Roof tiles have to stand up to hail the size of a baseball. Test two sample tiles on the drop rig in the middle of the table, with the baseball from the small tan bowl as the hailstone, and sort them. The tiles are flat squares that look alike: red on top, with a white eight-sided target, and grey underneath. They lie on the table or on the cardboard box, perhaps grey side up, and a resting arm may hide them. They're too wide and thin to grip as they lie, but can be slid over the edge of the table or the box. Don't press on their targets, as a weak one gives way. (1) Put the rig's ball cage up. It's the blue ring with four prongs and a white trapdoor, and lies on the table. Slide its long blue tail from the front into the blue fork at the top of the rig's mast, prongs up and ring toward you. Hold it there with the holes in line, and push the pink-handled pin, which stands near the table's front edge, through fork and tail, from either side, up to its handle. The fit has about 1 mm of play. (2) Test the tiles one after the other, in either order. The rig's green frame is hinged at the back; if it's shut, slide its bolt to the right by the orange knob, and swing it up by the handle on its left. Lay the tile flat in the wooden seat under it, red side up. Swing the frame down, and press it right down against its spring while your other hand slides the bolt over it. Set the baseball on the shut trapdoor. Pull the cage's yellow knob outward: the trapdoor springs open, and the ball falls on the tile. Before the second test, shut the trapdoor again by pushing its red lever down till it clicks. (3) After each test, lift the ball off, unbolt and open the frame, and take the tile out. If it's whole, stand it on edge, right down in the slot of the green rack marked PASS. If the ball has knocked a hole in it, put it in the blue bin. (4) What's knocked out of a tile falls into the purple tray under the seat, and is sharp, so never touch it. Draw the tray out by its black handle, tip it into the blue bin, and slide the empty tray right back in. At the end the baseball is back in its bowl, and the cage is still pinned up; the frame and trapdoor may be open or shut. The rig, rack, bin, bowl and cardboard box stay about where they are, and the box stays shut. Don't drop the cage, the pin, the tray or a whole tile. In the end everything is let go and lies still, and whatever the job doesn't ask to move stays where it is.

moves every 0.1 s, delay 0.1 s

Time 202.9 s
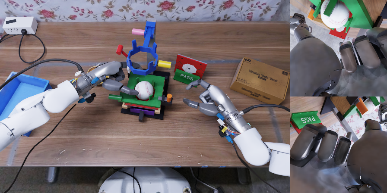C562 R536676342413540527469498405037e620608249 L491675354578560482515510598086e394621259

R504512499e498500505
R503509500498501499500e498499505
R503507501
R502505501
R503507501499501500500
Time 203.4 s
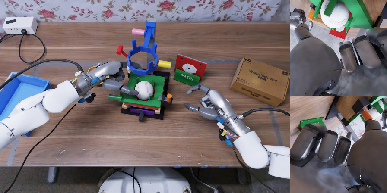C562 R537681341414543527468495405037e620608250 L491675354578560482515510598086e394621259

R502508499
R502504500
R501502501
R501500502
hold
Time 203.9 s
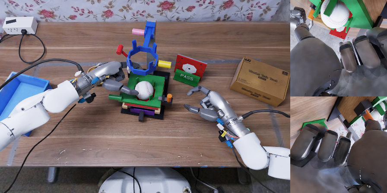C562 R538683340414543527468494406037e620609250 L491675354578560482515510598086e394621259

hold
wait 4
L507505499499498503500
L514511497498497506500
L516514494499498509500
L513514495501498510500
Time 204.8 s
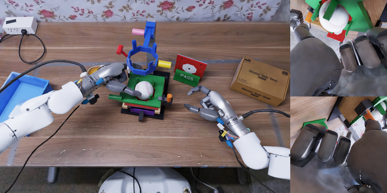C562 R538683340414543527467494406037e619609250 L493678353575564483511512599086e394621259

L507509498501498507500
L504508498502499507500
L501509500503499509500
L501508499504499508500
L501506499503499507500
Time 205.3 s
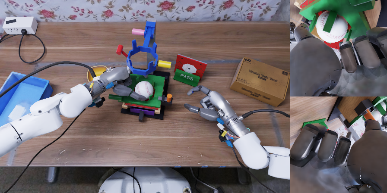C562 R538683340414543527467494406037e619609250 L496684353565575488507510599086e393620260

L500507499504499507500
L501506500506499507500
L501507499506499507500
L501506498505499507500
L502502498503499503500
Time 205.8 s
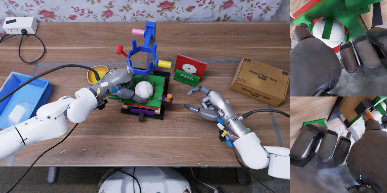C562 R538683340414543527467494406037e619609250 L496687353555583496504502600086e393620260

L502499499
hold
hold
hold
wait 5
L500500500500500500462
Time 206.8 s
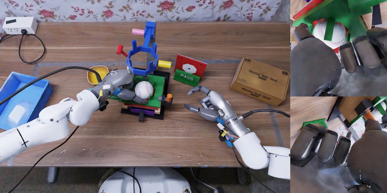C562 R538683340414543527467494406037e619609250 L496687352554584498503501600086e393620259

L500500500500500500462
L500501500500500501486
L500501499499501501489
L500501499499501500489
L500501500500500500489
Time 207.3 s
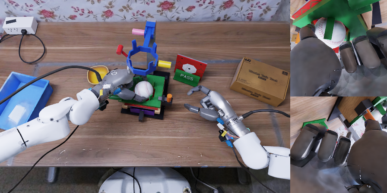C562 R538683340414543527467494406037e619609250 L496687352554584498503501600065e393620260

hold
hold
hold
hold
L500498500497501497490
L500495500494501493490
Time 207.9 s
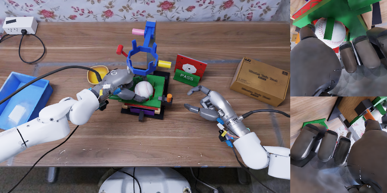C562 R538683340414543527467494406037e619609250 L496687352554584497503501600065e393620260

L499488501492502489490
L500482501492503486490
L499474503495504483490
L499469505499505482490
L490468507502499487490
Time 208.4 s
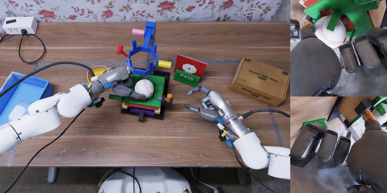C562 R538683340414543527467494406037e619609250 L496680351571569484511512599065e393620259

L480469509502493493490
L470479510502489499490
L468489510502488502490
L470496509501489503490
L471501511501489503490
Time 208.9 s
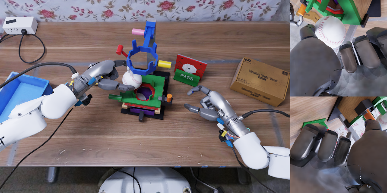C562 R538683340414543527467494406037e619609250 L484673356576565496497510599065e387617254

L471502515502489504490
L470505516502489504490e494492497
L471505518502489504490e497493499
L472507519501489504490
L472507520501489504490
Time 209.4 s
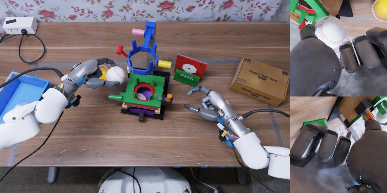C562 R538683340414543527467494406037e619609250 L469678363570571511477507597065e384614251

L483502513501494502490
L484504515501494502490
L480506520501491503490
L473509525501489504490
L484503517502493502490
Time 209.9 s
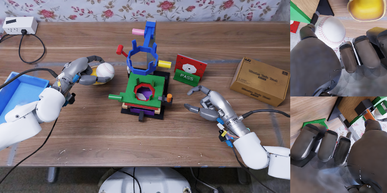C562 R538683340414543527467494406037e619609250 L458683371563575522462505592065e386615252

L485504517502493502490
L484506520502491503490
L482508521501491503490
L486505517501493502490
L492500511501496501490
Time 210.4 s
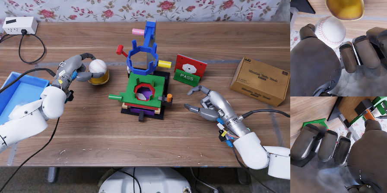C562 R538683340414543527467494406037e619609250 L450688379555578530450502587065e389618255

L496502507501497500490
L498504506
L497506505501498500490
L497505505
L499504504501499501490
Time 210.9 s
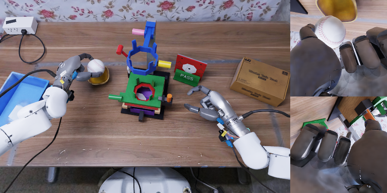C562 R538683340414543527467494406037e619609250 L447692381553578533446501584065e391620256

L499504504
L499503504501499500490
L498503504501498500490
L499501503
L500498502
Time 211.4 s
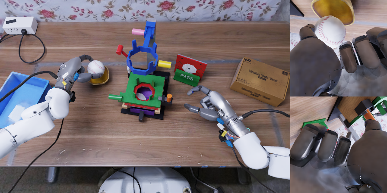C562 R538683340414543527467494406037e619609250 L447696382551579534445500583065e393622257

L500496502
L500496503
L500496503
L500495502
L500495502
L500496502
L500497502
hold
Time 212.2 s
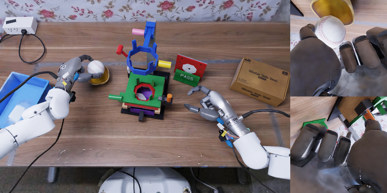C562 R538683340414543527467494406038e619609250 L446695383551579535444500583065e393622257

hold
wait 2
L500508499
L500514498
L500515497
L500515496
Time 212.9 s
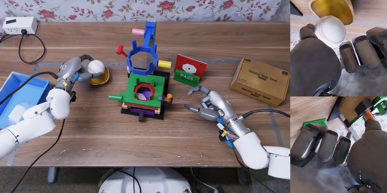C562 R538683340414543527467494406038e619609250 L447697383552578535444499583065e394623258

L500512498
L500513498
L500510498
L500509498
L500509498
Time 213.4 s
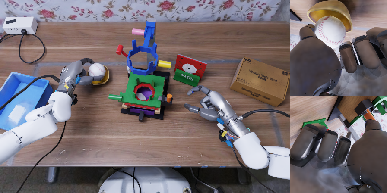C562 R538683340414543527467494406038e619609250 L446701383551578535444499583065e396625258

L500511498
L500512497
L500509497
L500505498
L500503498
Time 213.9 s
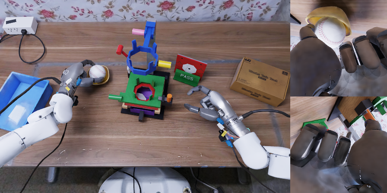C562 R538683340414543527467494406038e619609250 L446704383551578535444499583065e397627258

L501503498
L501503498
L501503498
L501502499
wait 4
R491498502 L499500500500500500523
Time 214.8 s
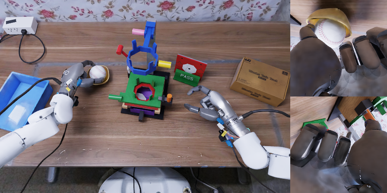C562 R538683340414543527467494406038e619609250 L447704382551578535444499583065e397627258

R481496505 L500500500500500500523
R469493507 L496494498500500500514
R464492509 L491489496
R473494506 L492489497
R481499504 L489482495
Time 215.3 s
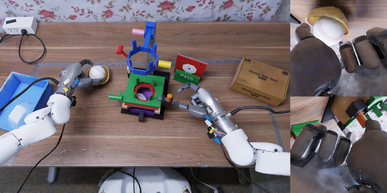C562 R527682343414543527467494406038e617610255 L444702381551579535444499583082e395625257

R486505503 L485474491501501500500
R488505502 L483475493
R487507502 L497485491506503506500
R487508503 L509494487510505512500
R489506501e496510499 L516501480511507514500
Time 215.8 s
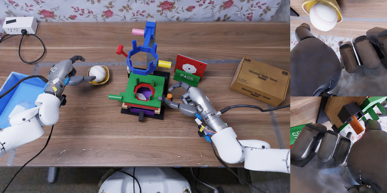C562 R520684345414543527467494406038e613613258 L439693379547579540447490584082e388620252

R496503500e501507494 L517505476511507514500
L517504476511506513500
R502501499 L517504475511506513500
L518503474511506514500
L518504474511506514500
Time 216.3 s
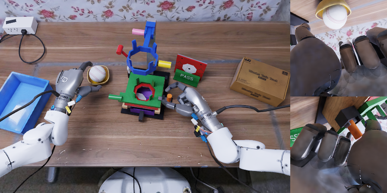C562 R518684345414543527467494406038e612616258 L447691369532578553463459583082e388623249

L519504474511506514500
Re503504493 L518504475511506513500
Re503504493 L512504483506504507500
L510505486505503507500
L510501487507503508500
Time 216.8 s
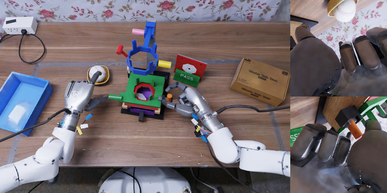C562 R518685345414543527467494406038e613617257 L454692359521573565481438576082e389626247

L512502485506504507500e503511491
L507504489503503505500e501510490
L504503493503501504500
L504501495504501504500
Re502504494 L506501494504501504500
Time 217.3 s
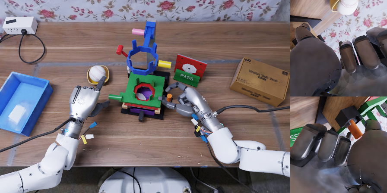C562 R518685345414543527467494406038e613617257 L459691355517568571492429570082e390629244

Re502504493 L504503493504501505500
L505503493504502504500e503509492
L505504493504502504500e503510491
L501504496
L499502499
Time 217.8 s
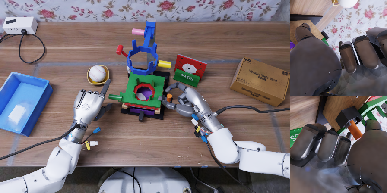C562 R518685345414543527467494406038e613618255 L462691352515564576499423564082e391632242

L498501501
hold
hold
hold
L500500500499500500460
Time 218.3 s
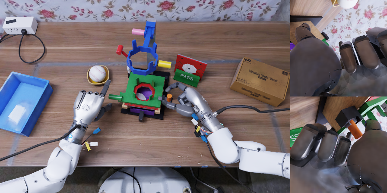C562 R518685345414543527467494406038e613618255 L461692352514563576499423564082e391633242

L500500500499500500460
L500499500500500500460
L500499500500500500471
L500499500500500500483
hold
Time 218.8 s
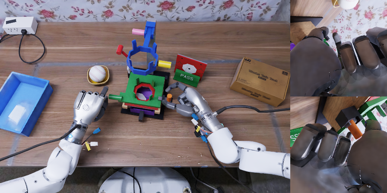C562 R518685345414543527467494406038e613618255 L461692352514564576499424565011e391633242

hold
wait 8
L507500499
L512500498
L516500497
L510500498
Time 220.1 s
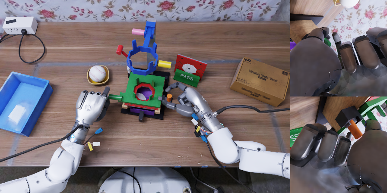C562 R518685345414543527467494406038e613618255 L464692351514564576499424565010e392634242

L508501498
L507501498e503507494
L509500497e504508493
L507501498
L508500499
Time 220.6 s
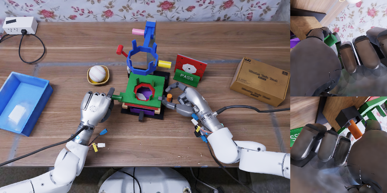C562 R518685345414543527467494406038e613618255 L467692350514564576500424565010e393636241

L507499499
L504500499
L502501499
L502501499
L501501499
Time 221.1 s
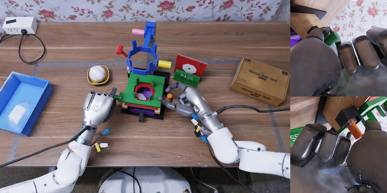C562 R518685345414543527467494406038e613618255 L469691350514564576499424565010e394637242

L501501499
hold
R500500500499500500471
R500500500499500500471
R500499501500500500489
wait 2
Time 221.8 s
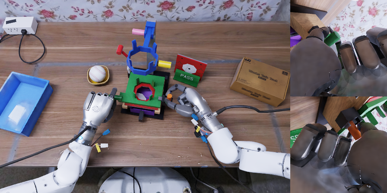C562 R518685345414543526468493406011e614618255 L469692350514564576499424565010e394637242

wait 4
R504499500
R507499500
R508500499
R508499499
R509499499
R509499499
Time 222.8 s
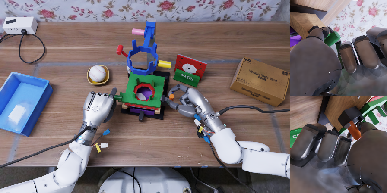C562 R520685344414543526468493405011e614617254 L469692350514564576499424565010e394637242

R506500500
R503500500
R502499501
R502499501
R502499500
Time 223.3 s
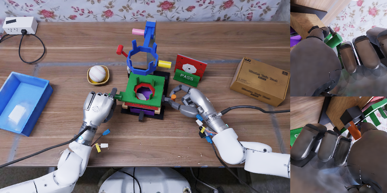C562 R521685344414543526468493405011e615616253 L469692350514564576499424565010e394636242

R502499500
R502499501
R502500501
R502499500500501500527 L500491501496500501500
R502499500500501500527 L500481503492500502500
R507498498500500500514 L502465510489500502500
R511496497 L504458514487501502500
R511496497 L504461513492501501500
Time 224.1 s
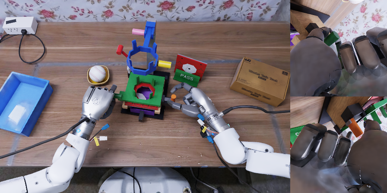C562 R524684344414543527467494406034e616616252 L469687351511576564501435576010e389629243

R518492499 L505461519492501501500
R527488501 L505466523487500502500
R527490503 L504464522492500501500
R525492511 L505464525495500501500
R525491516 L504476524491500502500
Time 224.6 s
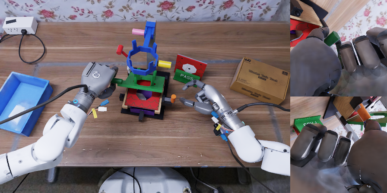C562 R534679345414543527468494406034e620611248 L471675358509588548503452588010e386617250

R532489522 L505474529490501502500
R521493515 L502476523496500501500
R520493515 L502480525496500501500
R523492517 L503487526492500501500
R531489523 L503483533490499502500e515480530
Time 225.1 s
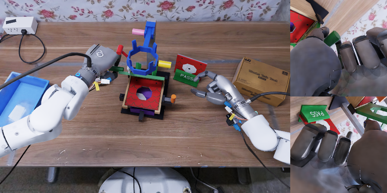C562 R545675352414543526468493405034e621608248 L473670367506595531506468595010e388611259

R521493515 L501483525495499501500e510483521
R519493514 L501486526496500502500
R523493517 L502491529493500502500
R530490523 L503491534491499502500
R518493515 L500492524495499501500
